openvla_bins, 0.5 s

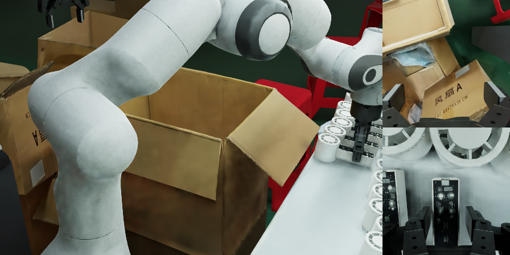R 445 64 1242, 0 88 47, -38 43 -82, 38. L -357 -298 1326, -2 88 48, -73 31 -61, 85. Camera 688, 0 -88 -48

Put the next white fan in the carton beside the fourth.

128 131 129 128 128 128 1 128 128 128 128 128 128 255
